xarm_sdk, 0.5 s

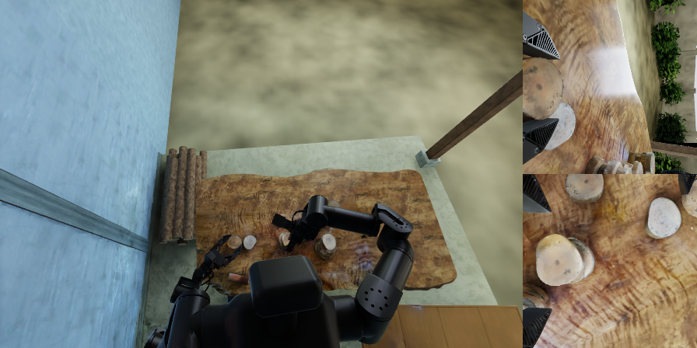R 299 -111 126, 6 12 -99, 88 -47 0, 101. L 318 157 42, 67 -66 -34, -71 -71 0, 70. Camera 68 45 1310, 44 -3 -90, -6 -100 0
right.set_servo_cartesian([299.0, -111.3, 125.9, -180.0, -7.9, 62.1])
right.set_gripper_position(833)
left.set_servo_cartesian([317.8, 157.2, 42.2, -179.5, -70.3, -45.4])
left.set_gripper_position(579)

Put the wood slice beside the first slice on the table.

right.set_servo_cartesian([298.7, -110.4, 76.6, -180.1, -5.3, 62.1])
right.set_gripper_position(830)
left.set_servo_cartesian([315.8, 158.6, 24.8, -179.7, -70.2, -45.1])
left.set_gripper_position(458)
